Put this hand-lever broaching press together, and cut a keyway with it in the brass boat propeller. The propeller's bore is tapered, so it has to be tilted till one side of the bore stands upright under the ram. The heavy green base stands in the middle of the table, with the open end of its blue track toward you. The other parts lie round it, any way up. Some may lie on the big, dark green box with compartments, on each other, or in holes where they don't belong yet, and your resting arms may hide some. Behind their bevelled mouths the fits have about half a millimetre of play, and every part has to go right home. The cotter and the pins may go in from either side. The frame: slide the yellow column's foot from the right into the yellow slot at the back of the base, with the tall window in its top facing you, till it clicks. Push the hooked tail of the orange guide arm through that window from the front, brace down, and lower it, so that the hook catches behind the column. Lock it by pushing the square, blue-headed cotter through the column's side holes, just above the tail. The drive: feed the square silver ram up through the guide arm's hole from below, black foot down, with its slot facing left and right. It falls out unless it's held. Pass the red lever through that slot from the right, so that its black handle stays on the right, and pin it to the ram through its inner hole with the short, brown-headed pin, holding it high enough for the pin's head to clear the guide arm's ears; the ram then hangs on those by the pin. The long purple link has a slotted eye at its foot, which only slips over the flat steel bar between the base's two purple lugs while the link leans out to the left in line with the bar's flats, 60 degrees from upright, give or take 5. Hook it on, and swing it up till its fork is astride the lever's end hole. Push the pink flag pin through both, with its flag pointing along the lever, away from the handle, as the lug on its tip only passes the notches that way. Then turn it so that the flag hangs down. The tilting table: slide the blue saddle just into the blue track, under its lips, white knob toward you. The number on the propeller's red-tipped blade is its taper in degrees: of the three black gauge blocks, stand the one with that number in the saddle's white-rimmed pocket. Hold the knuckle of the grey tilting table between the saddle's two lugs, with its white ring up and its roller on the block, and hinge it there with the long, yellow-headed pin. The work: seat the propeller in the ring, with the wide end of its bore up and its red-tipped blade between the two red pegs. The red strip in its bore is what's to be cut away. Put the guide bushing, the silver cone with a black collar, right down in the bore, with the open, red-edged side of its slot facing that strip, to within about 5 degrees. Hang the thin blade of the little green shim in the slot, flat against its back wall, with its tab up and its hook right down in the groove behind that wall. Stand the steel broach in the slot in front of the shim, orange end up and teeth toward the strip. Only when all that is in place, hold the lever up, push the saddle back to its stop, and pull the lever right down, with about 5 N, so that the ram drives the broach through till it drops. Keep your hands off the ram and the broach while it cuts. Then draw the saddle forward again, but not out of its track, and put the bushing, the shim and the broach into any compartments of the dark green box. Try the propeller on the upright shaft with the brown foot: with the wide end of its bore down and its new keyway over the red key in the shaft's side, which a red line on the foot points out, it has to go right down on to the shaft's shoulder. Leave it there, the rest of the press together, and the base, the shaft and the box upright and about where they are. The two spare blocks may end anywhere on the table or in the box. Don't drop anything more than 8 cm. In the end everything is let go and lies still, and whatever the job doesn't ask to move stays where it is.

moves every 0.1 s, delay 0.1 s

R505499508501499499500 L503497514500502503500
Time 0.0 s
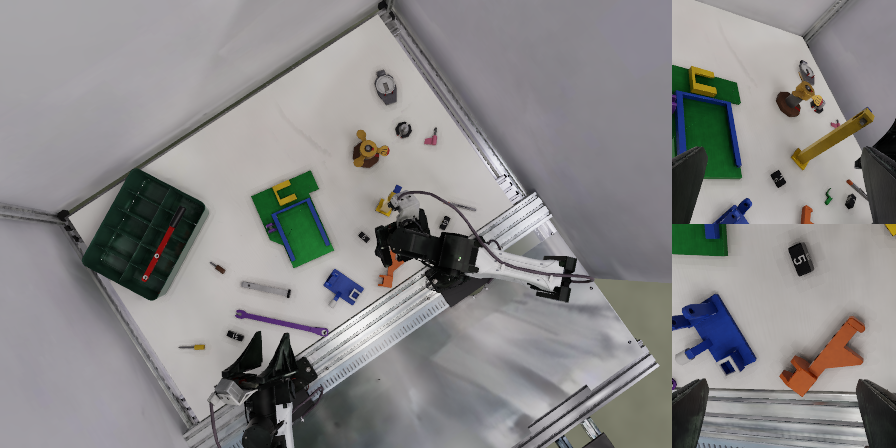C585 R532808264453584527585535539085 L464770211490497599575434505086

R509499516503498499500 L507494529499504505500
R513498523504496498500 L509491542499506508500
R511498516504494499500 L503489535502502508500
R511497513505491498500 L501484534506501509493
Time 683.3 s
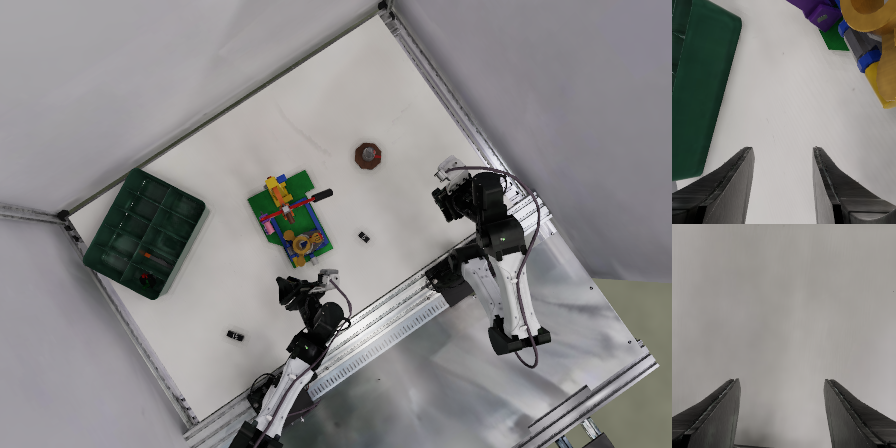C585 R564801295455574550576503565049 L467829240460538584569572501031

L523499493511503508500
L522499490511502507500
L520498487512502506500
L521502484511503506500
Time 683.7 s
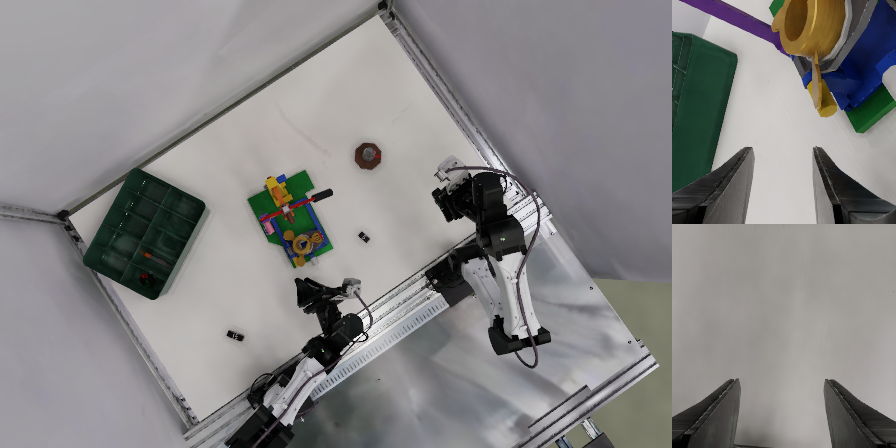C585 R564801295455574550576503565049 L478830239466528590563577500031

L518503484509503506500
L504501494508500503500
L494500502507498501500
L488502506505497501500
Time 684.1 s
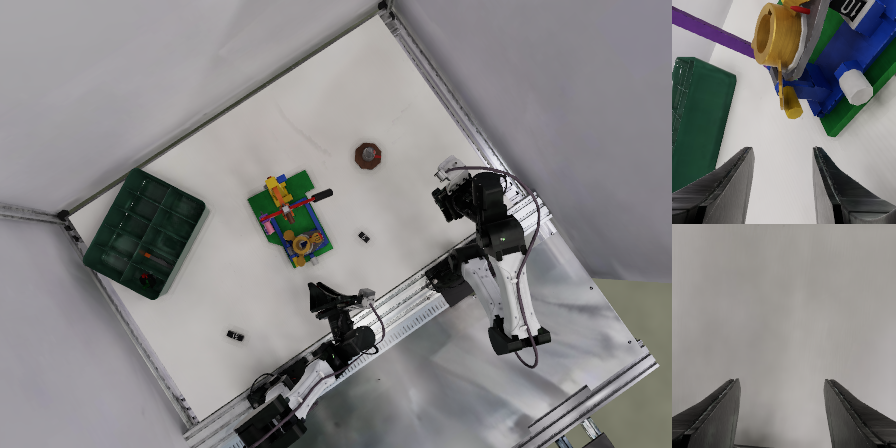C585 R564801295455574550576503565049 L486832237471521593560580500031

L487502507504497500500
L490502507504498500500
L492503505
L493505505
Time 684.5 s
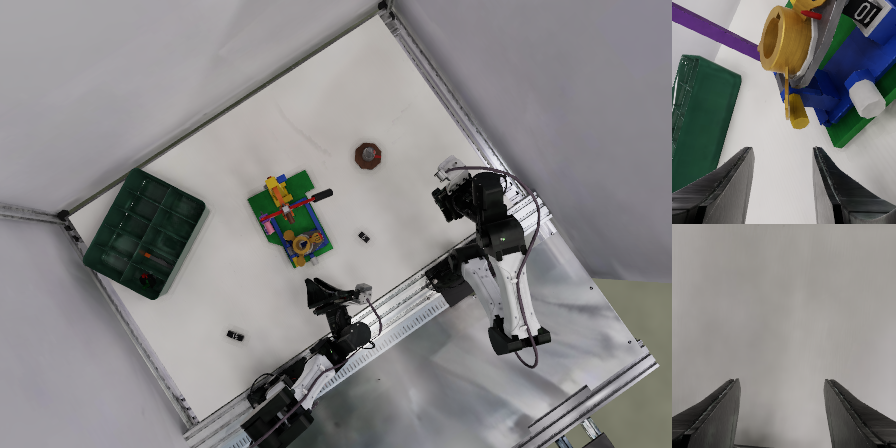C585 R564801295455574550576503565049 L484833240468519593560580504031

L493505504502501500500
L494503503
L495502500
L496501498
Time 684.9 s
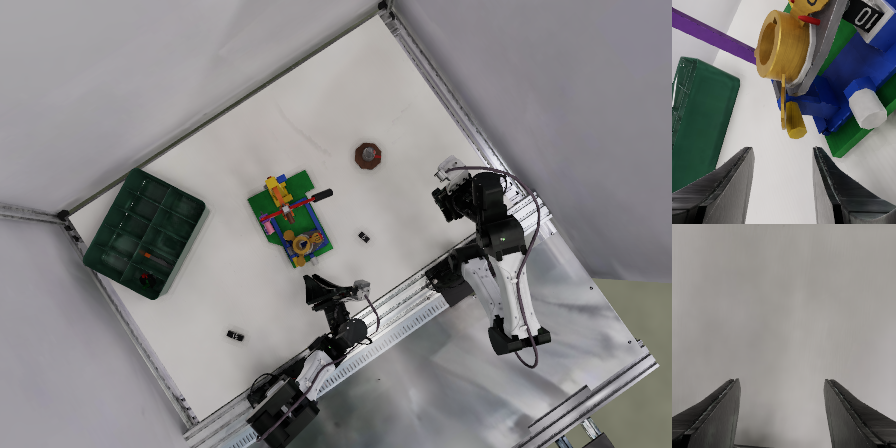C585 R564801295455574550576503565049 L483834242468518593560580505031

L496501497
L495502496
L495503496
L495502496
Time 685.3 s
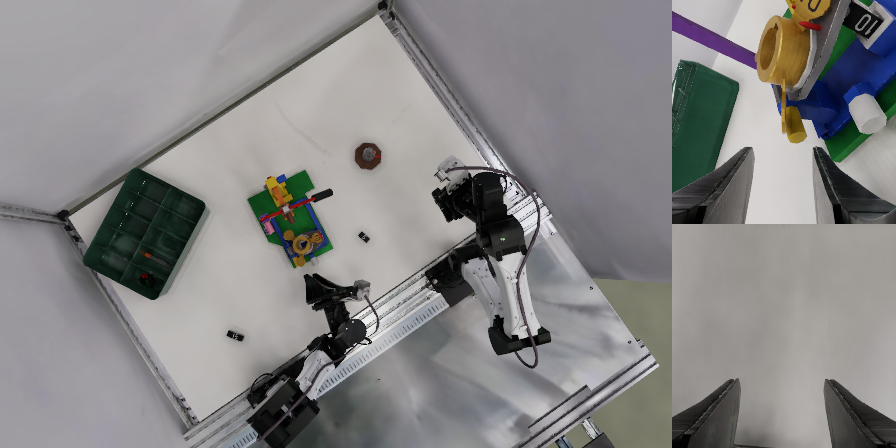C585 R564801295455574550576503565049 L483834242469518594560580505031

L497500498
hold
hold
hold
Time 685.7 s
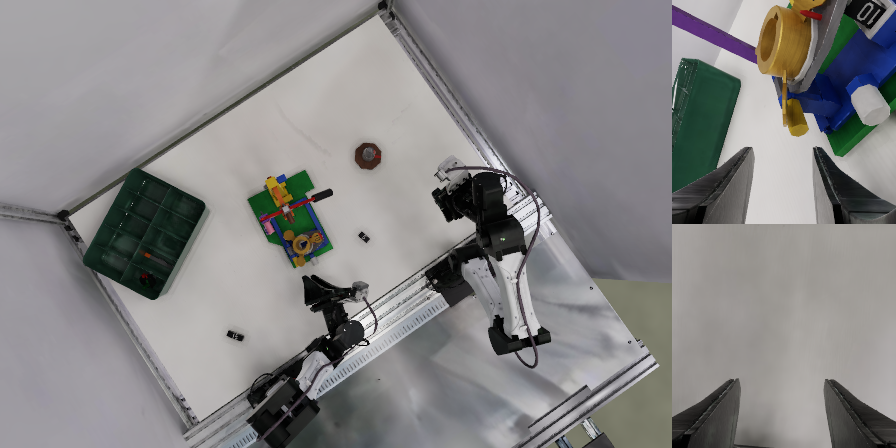C585 R564801295455574550576503565049 L482835241469517594559580505031

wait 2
L503495503501500498500
L506491506502500497500
L501494515502500497500
L497496522503500498500
L497497522503501498500
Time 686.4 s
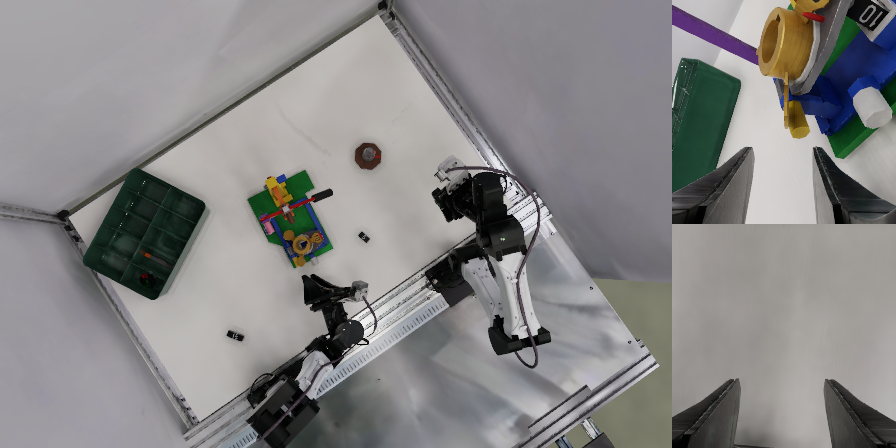C585 R564801295455574550576503565049 L481834242468517593560580506031

L499500520502502499500
L502499518502503499500
L501500517502503499500
L502500514501503499500
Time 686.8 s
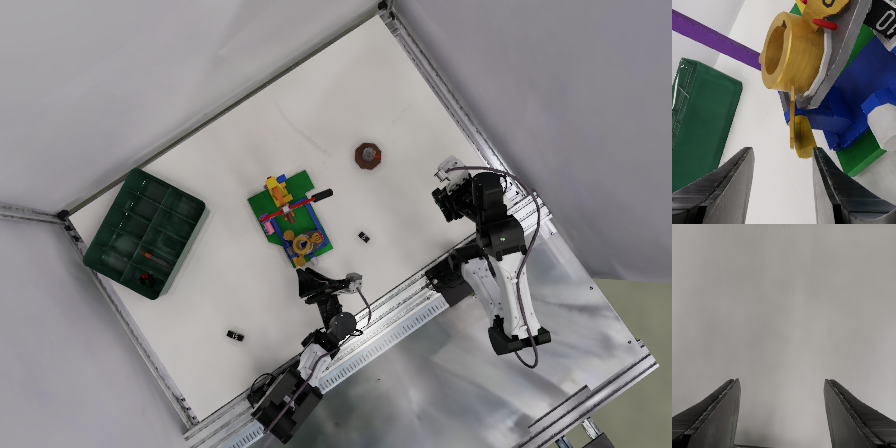C585 R564801295455574550576503565049 L477836246467517593559580506031

L503499512501503499500
L503499511502502498500
L501500511501502499500
L500502511
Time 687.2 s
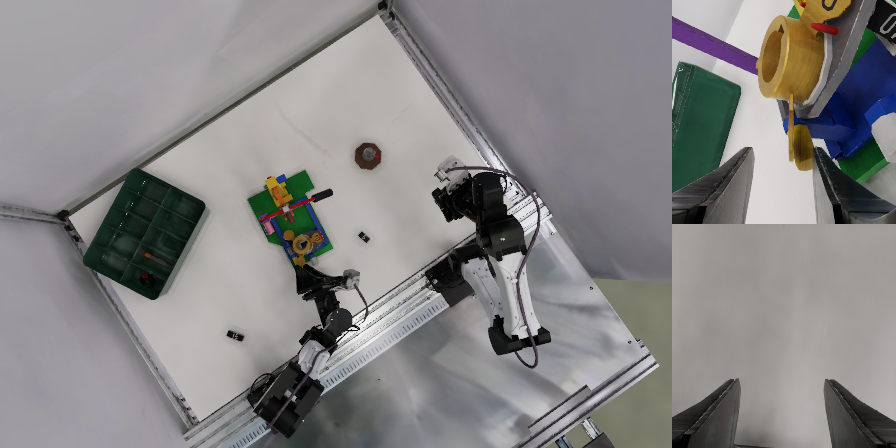C585 R564801295455574550576503565049 L476837248468517593559581505031

L500502510
L503501509
L504500507
L504499505
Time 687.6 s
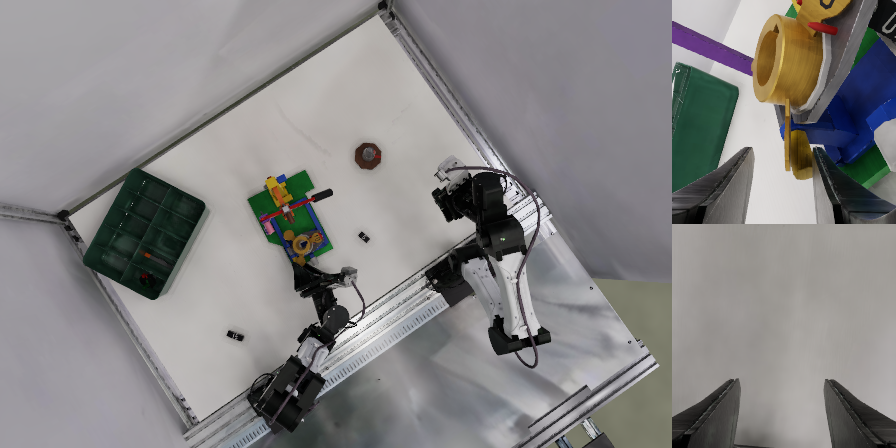C585 R564801295455574550576503565049 L474839250468518593559581505031

L504497505
L504498504
L504498504
L504498504
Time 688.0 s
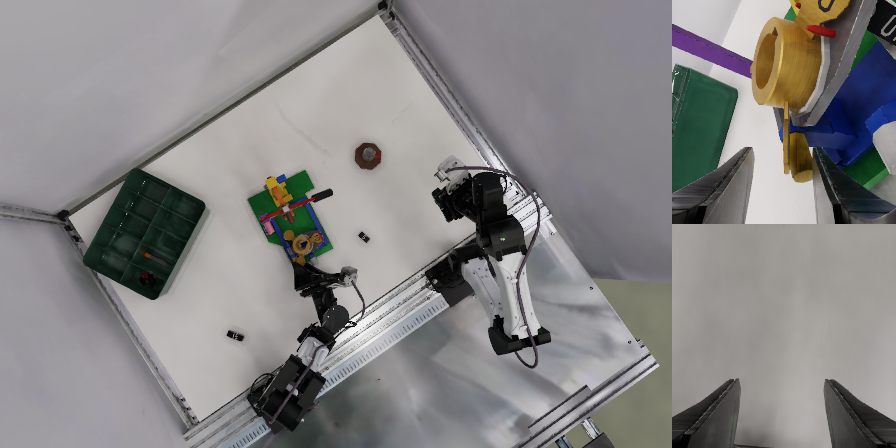C585 R564801295455574550576503565049 L475839250469518593559581505031

L503498504
L503498503
L502498503
L501499501
